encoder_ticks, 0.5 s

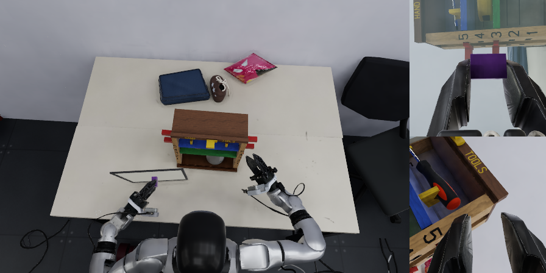R joints -24 -78 31 -6 -7 -38 -41, 298 -153 248, 64 61 47, -11 -53 84, 29. L joints 26 54 20 -19 49 -36 26, 230 178 147, 78 -62 13, 16 -1 -99, 26. Camera -18 10 1096, 42 -1 -91, 3 -100 2
1779,1164,2396,1975,1964,1612,1582,29,2343,2664,2278,1828,2606,1643,2347,26

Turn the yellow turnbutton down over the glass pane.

1779,1164,2396,1975,1964,1612,1582,28,2210,2581,2135,1705,2657,1748,2188,0
